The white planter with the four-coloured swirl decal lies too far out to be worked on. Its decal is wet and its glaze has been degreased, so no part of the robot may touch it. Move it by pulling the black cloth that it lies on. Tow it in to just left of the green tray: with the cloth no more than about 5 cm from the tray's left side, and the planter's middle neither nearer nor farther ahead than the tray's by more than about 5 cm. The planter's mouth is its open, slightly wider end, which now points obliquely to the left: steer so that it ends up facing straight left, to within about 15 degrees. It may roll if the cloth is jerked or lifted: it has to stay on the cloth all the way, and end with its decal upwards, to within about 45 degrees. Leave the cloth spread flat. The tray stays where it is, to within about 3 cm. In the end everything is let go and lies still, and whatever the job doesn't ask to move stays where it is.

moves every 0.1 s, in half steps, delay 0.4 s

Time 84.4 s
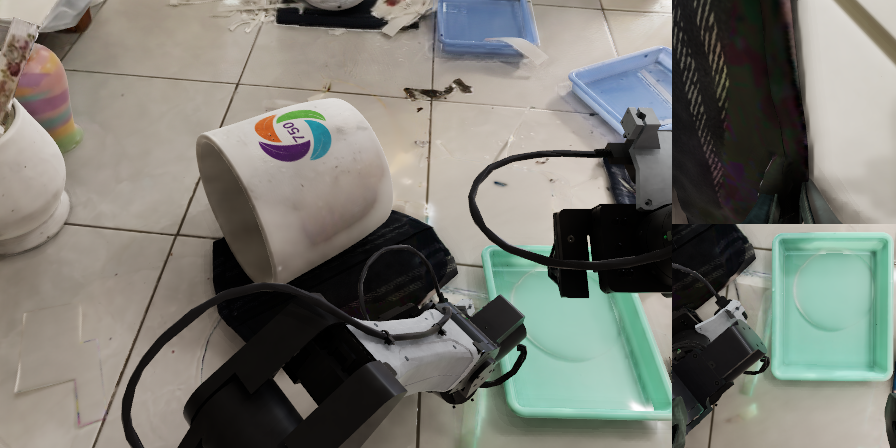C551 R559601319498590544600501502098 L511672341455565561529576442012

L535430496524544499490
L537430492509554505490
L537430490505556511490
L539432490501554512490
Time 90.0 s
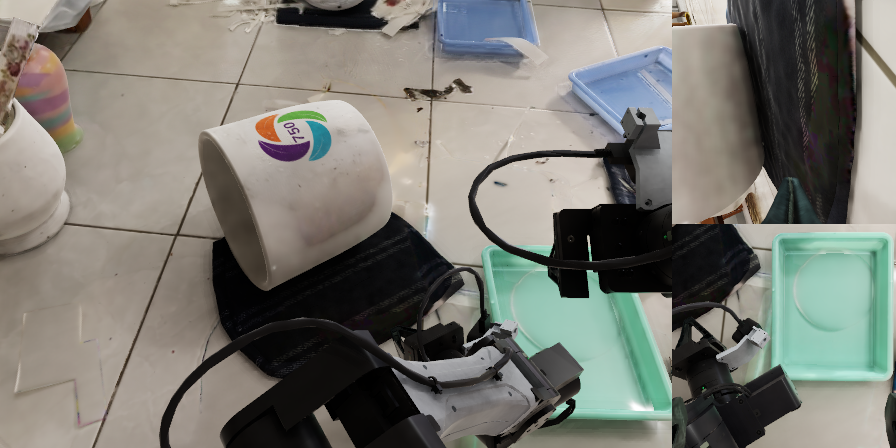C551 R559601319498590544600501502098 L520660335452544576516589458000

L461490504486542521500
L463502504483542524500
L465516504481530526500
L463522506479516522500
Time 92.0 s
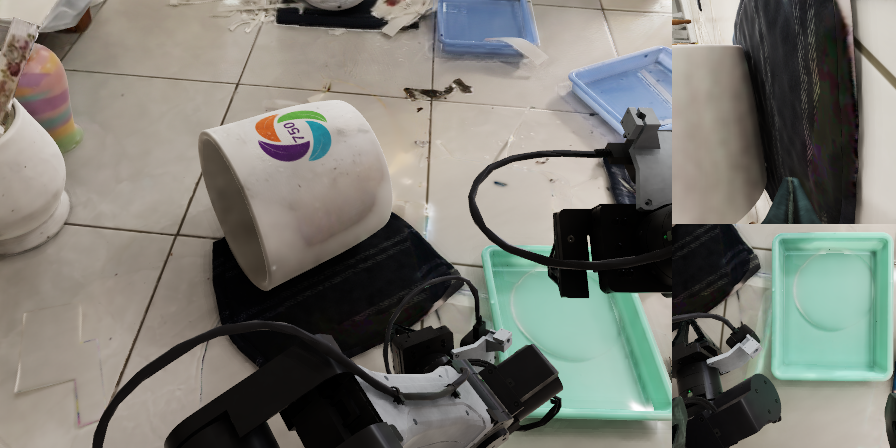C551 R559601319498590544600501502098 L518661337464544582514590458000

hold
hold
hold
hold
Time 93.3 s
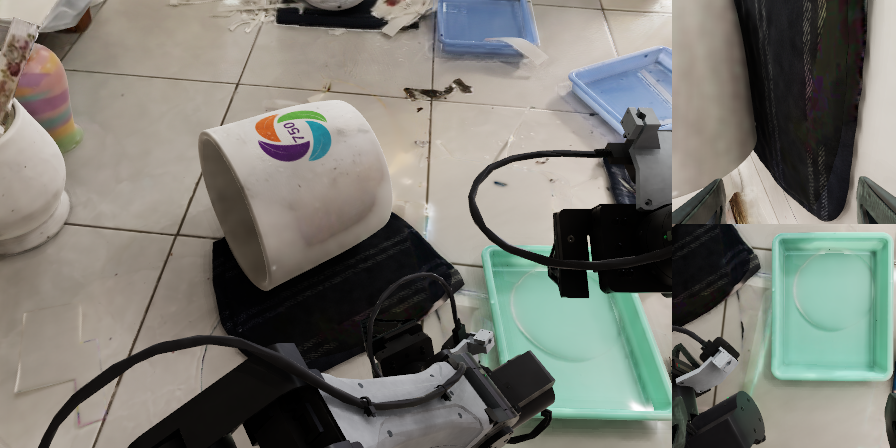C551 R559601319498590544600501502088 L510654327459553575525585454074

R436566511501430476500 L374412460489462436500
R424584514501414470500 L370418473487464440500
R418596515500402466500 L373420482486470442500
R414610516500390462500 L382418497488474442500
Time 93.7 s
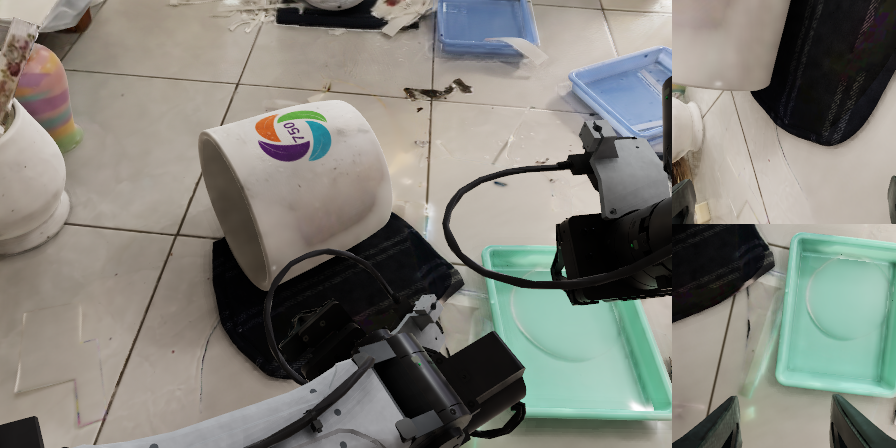C551 R553608321494590543598497520045 L491630315466568565565567464097

R411620520501382458500 L387416503488482444500
R413636522497376455500 L402428513488490448500
R417642521495374453500 L415440521489498451500
R429638520497378455500 L439456527491506455500
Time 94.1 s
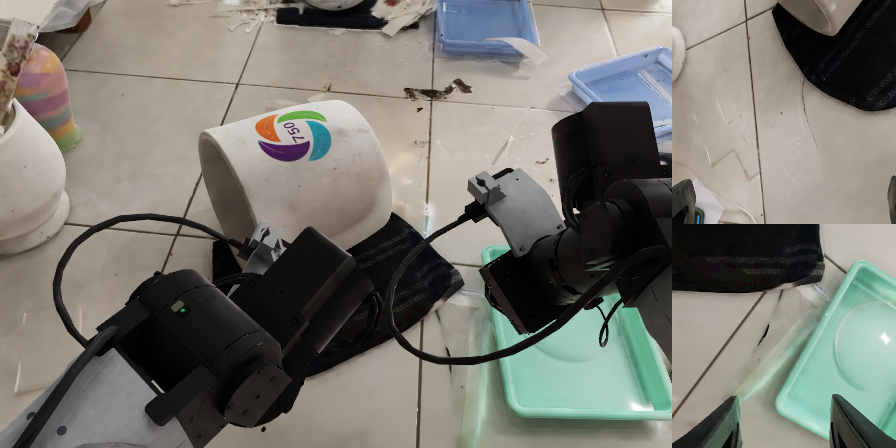C551 R541620324488590541581485557045 L468617313472579555588544483097

R437632519499382458500 L454468531495510459500
R452618517500394462500 L479476530498514468500
R462608514500404466500 L489480525503514474500
R475590509499418472500 L506486515504516484500
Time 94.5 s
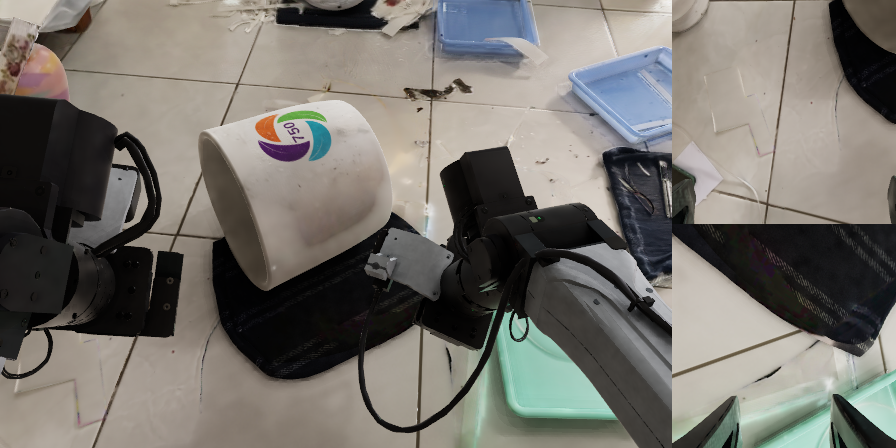C551 R526641329484593533529473592045 L444604315482587546598518504097

R481580506499430476500 L513490508503514490500
R485566504498452484500 L516494504502514496500
R488556503499470490500 L512494503504510498500
R492546501499482494500 L510496501502508498500
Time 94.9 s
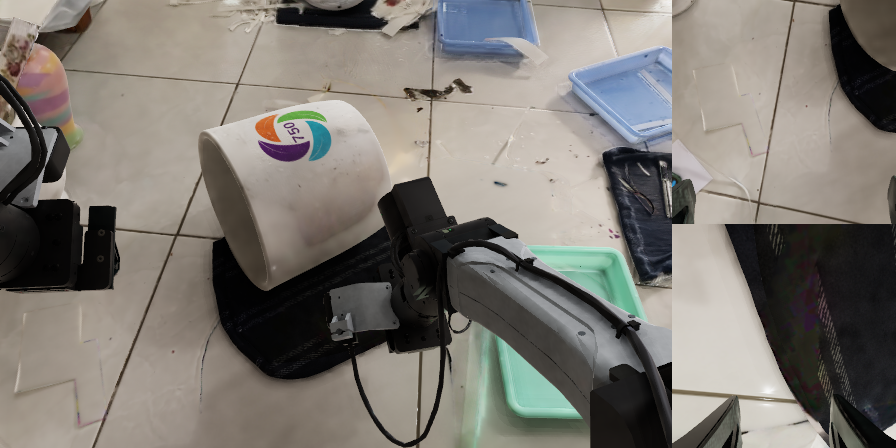C551 R518659334485596525475472593045 L436601320495590543600502507097

R494542497496490496500 L508496501502508498500
R497540494494494495500 L506496501502508500500
R497536492494494495500 L504498500
R497528490494496495500
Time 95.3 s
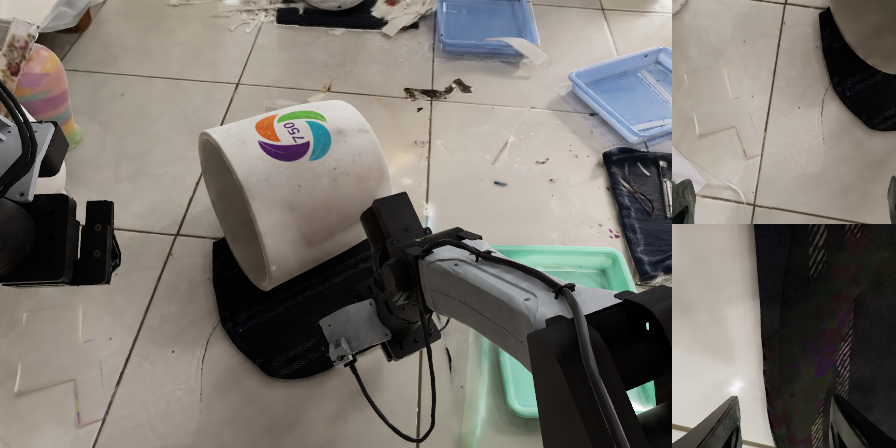C551 R516668336486597522453474584045 L437600320499590543600500504097

R499522490496496498500
R499518490
R501518490
R501518488494496497500
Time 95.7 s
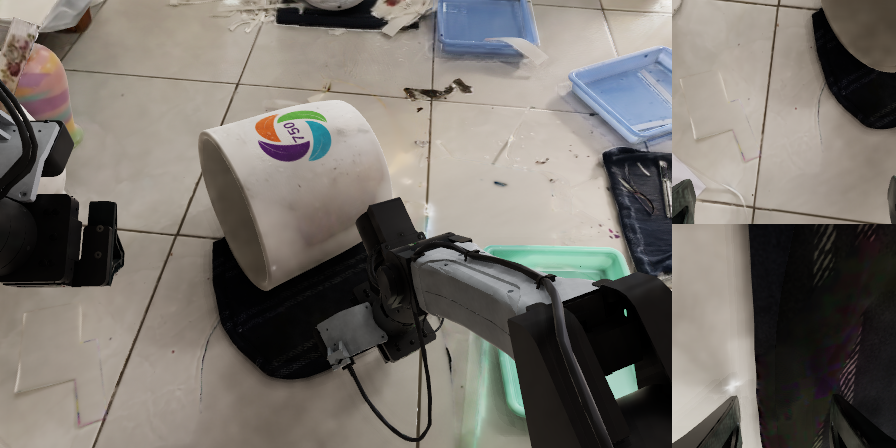C551 R515672337487597522451475583045 L438600320501590543600499501097

R499516490496496498500
R499514490
R499510494
R500506496
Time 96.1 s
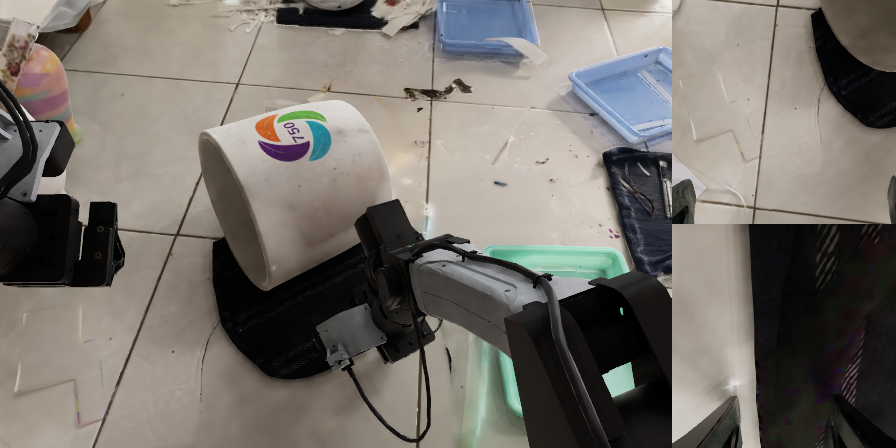C551 R515673337487597522450475583045 L438600320501590543600499500097

R500506496
R500506496
R500506496
R500506496
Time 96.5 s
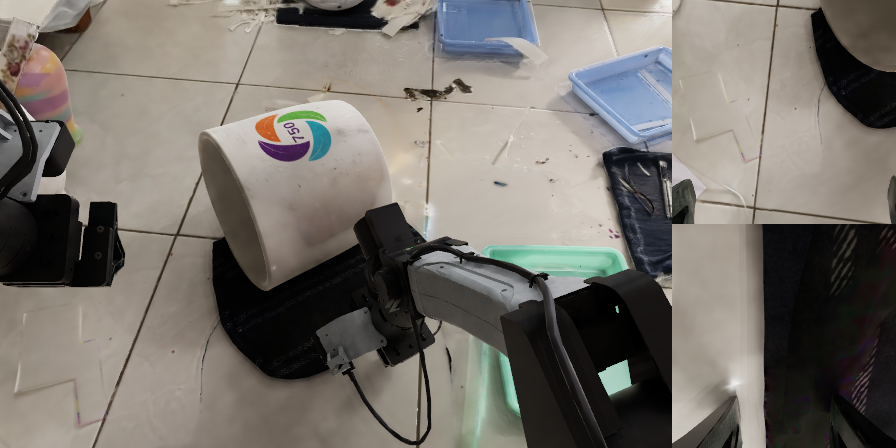C551 R515674336488597521449476583045 L438600320501590543600499500097

R500506496
R500506496
R500506496
R500506496
R500506496
R498502498498500500493
R498498500498500500493
R496498504498500500491
R495498508498500500494
R493498509498500500495
R493498511
R493496509
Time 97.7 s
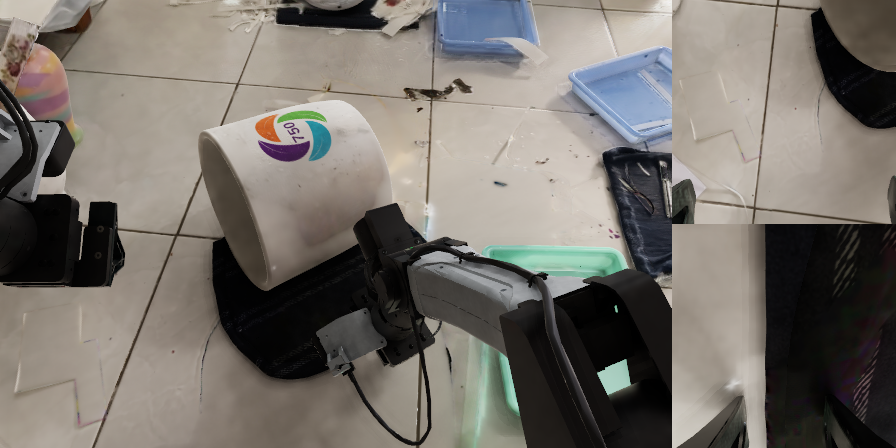C551 R515674336488597521449476582037 L438600320501590544600499500097

R493496509
R493496509
R493496509
R495496506
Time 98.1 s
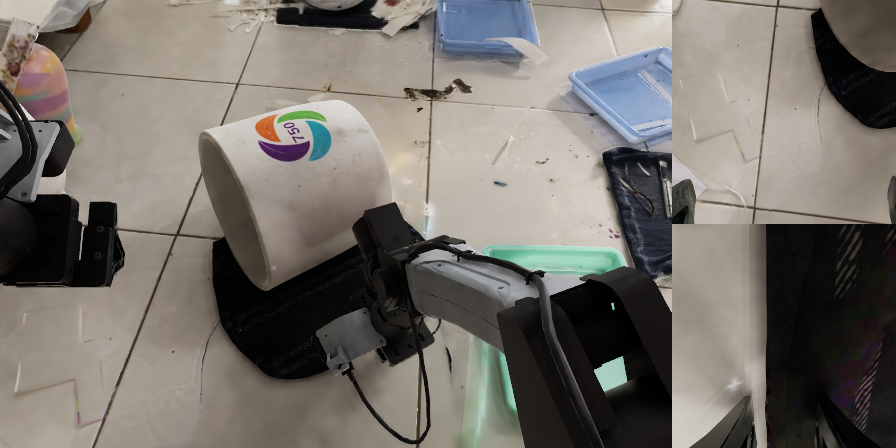C551 R515674336488597520449477583032 L438600320501590544600499500097

R498496504
R498496504
R498496502
hold
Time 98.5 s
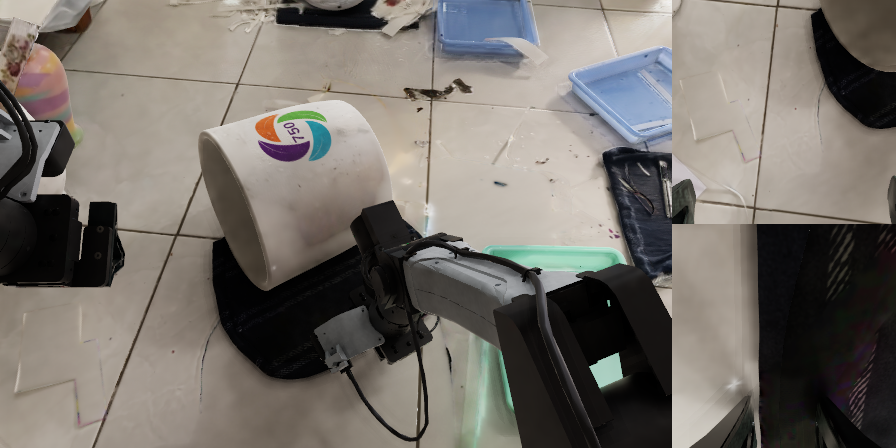C551 R514674337488597519448477583032 L438600320501590544600499500097

hold
hold
hold
hold
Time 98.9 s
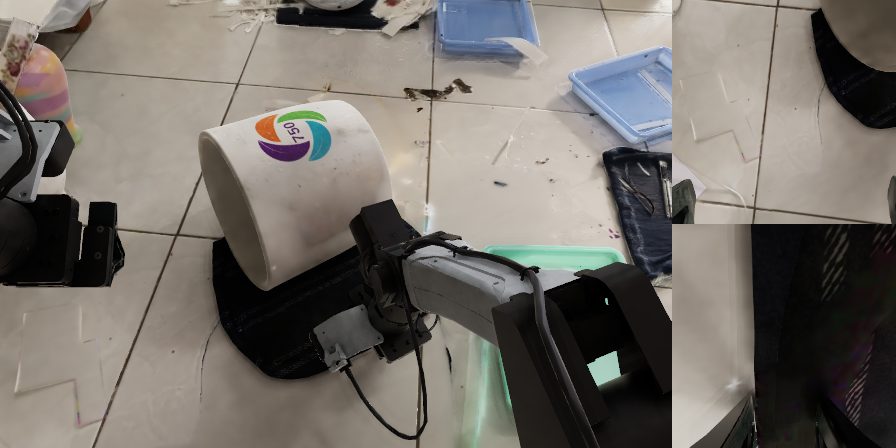C551 R514674337488597519448477583032 L438600320501590544600499500097

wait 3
R500502502
R500508502
R500510498502500500491
R502514496502502500491
R505516492500500500488
R505518491500500500489
R505518491500500500483
R505520491500500500484
R505520491500500500476
R505520491500500500477
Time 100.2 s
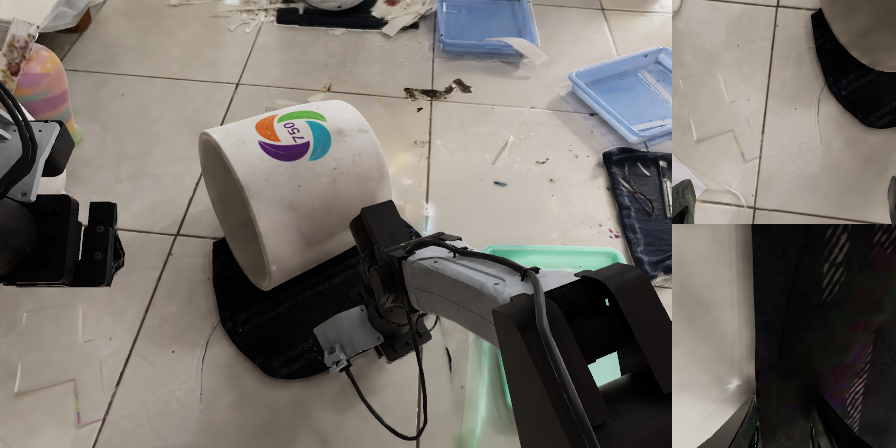C551 R514674337488597520449477583027 L438600320501590544600499500097

R505520491498498500478
R505522491
R505522492
R505522492
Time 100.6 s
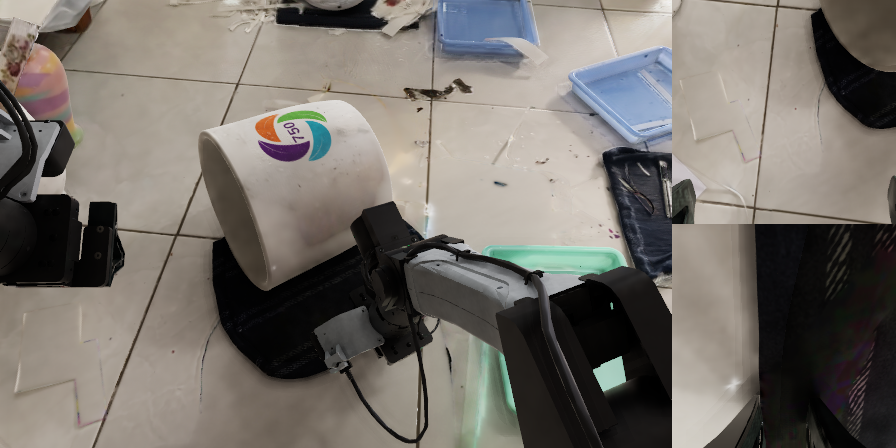C551 R514674337488597521450476583023 L438600320501590544600499500098

R505522492
R503522492
R505522492
R503522492
R505522492
R505522492
R503522492
R503522492
R505522492
R513520473487500494490
R521520456477502489490
R524522446475502489490
R529526441475502489488
R533532421471502487488
R537534404467504486488
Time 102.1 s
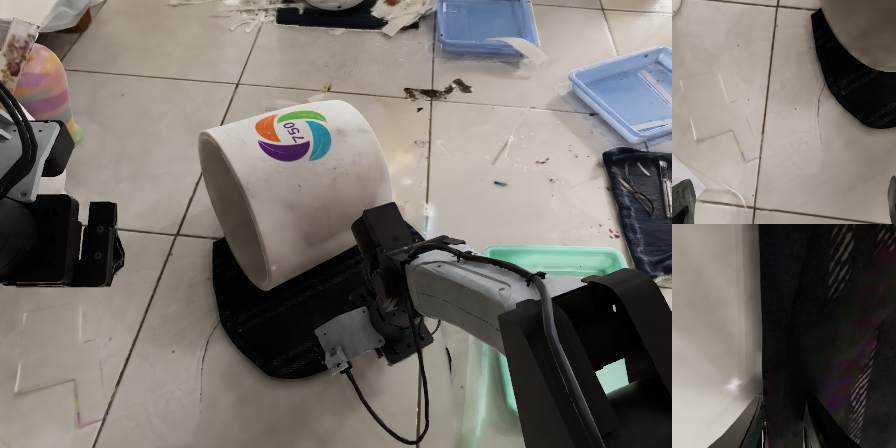C551 R515674336489597520450477583017 L438600320501590544600499500098

R534534395467506486490
R533534387467508486490
R532536381467508486490
R532540375467508488490
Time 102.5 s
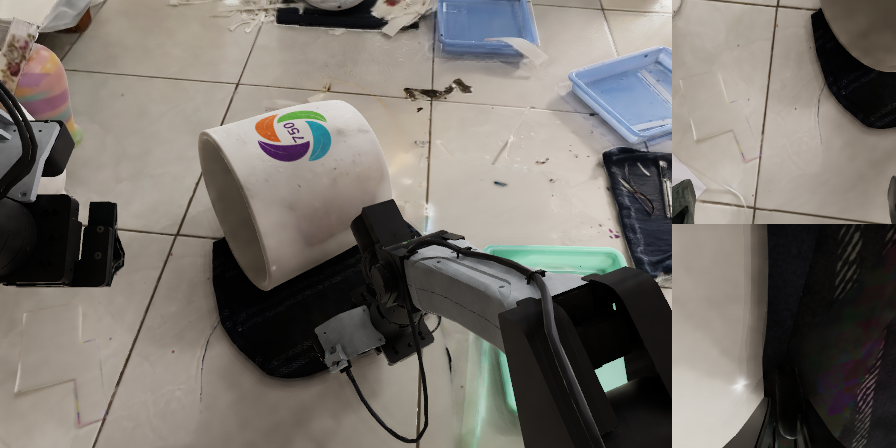C551 R515673336489598518451479584013 L438600320501590544600499500098

R534540375467508486490
R532538377467508486490
R532540379467508488490
R530540379467508488490
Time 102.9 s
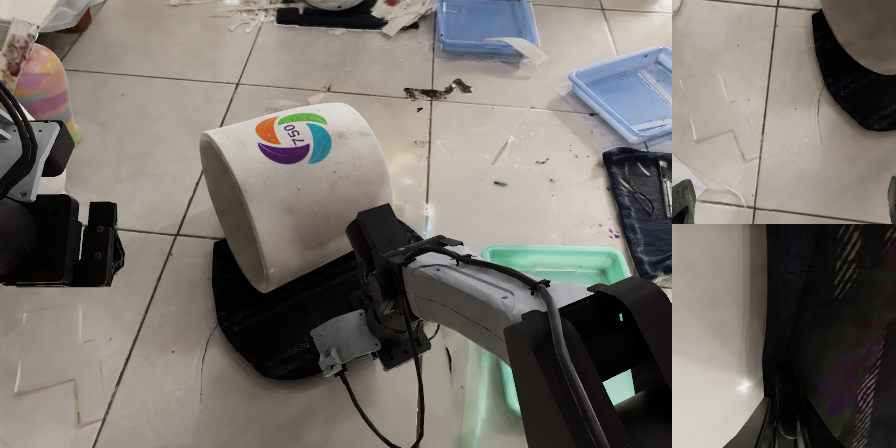C551 R514672333489598519454478586013 L438600320501590544600499500098

R530540379467508488490
R530538377467506488490
R530538377467506490490
R528540378467506490490
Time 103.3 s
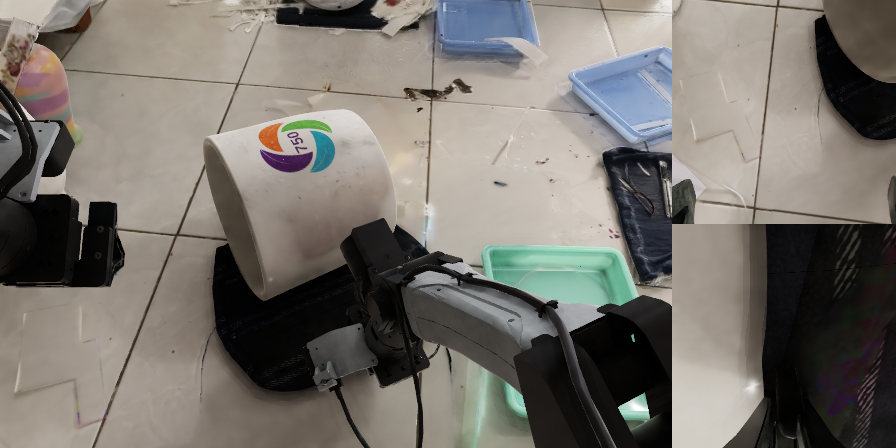C551 R513672327490598519459478589013 L438600320501590544600499500098

R526540378465506490490
R526538378465508490490
R526538378467508492490
R526538376467506492490
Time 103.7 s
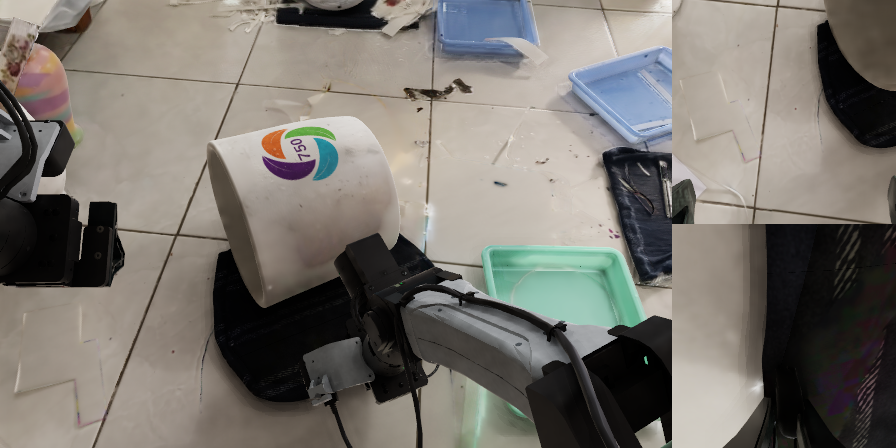C551 R512671322490598519462479590013 L438600320501590544600499500098

R528540380465506492490
R527538384465504492490
R525536400469504492490
R526534410471502493490
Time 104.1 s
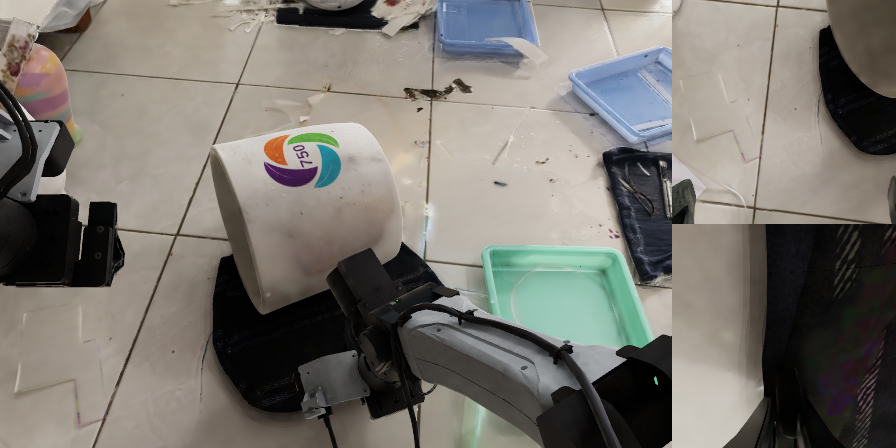C551 R511671318491598519466479592013 L438600320501590544600499500098

R526530428477502493490
R525524440481502494490
R524522448483502494490
R524520452485502494490
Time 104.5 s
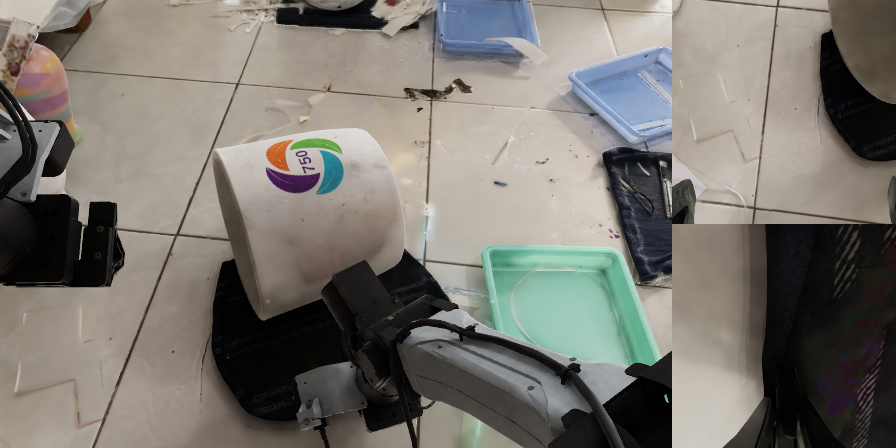C551 R511671315491598519468479592013 L438600320501590544600499500098

R523518458487504494490
R522516462489504495490
R522512468491504495490
R521510474492504495490
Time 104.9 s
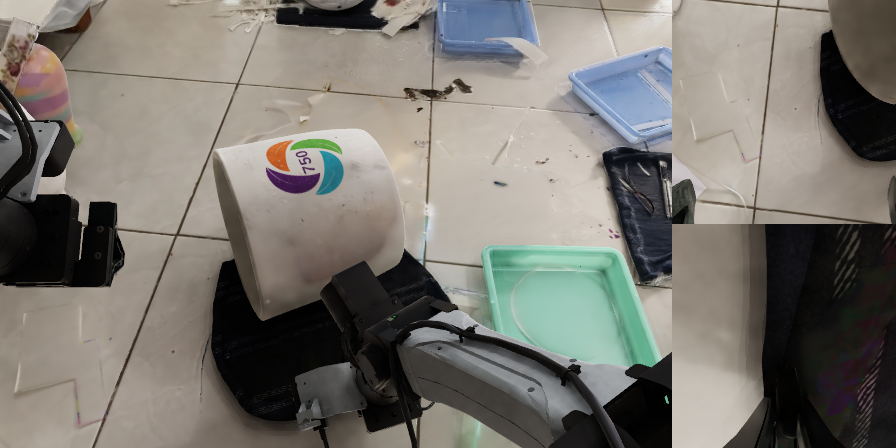C551 R511671315491598520468478592013 L438600320501590544600499500098

R519508478496504496490
R518506482496504496490
R520506480496504496490
R520506480496504496490
R518506480496504496490
R518506480496504496490
R520506480496504496490
R518508480494504495490
R518512480495504493490
R518514480493504493490
R518514480493504493490
R518514480492504495490
R518514480492504495490
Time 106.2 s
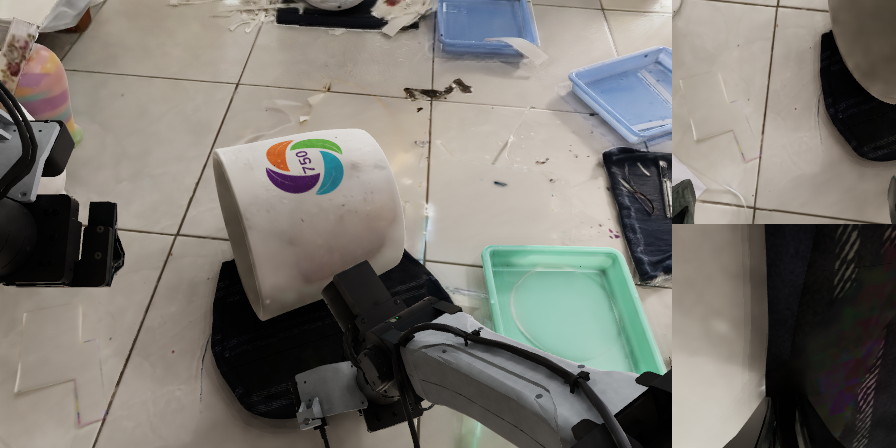C551 R511670315491597521469477592013 L438600320501590544600499500098

R516514480492504495490
R516514480492504495490
R518520468487496490490
R519526456481488488490
R525532442476488485490
R532540429470490484490
R536544412466490484490
R540548396461492486490
R538544394463492488490
R536538391467492490490
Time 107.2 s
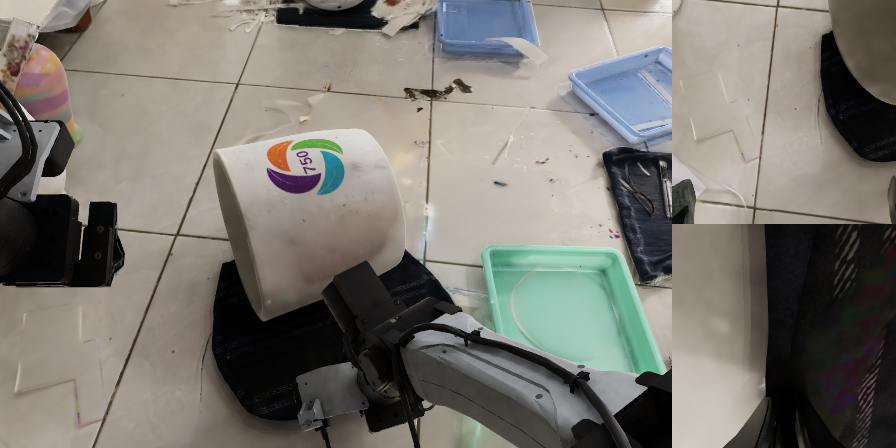C551 R511670315492597521467478592013 L438600320501590544600499500098

R532534395469494492490
R528534396468494494490
R526534396468496496490
R524534394468496496490
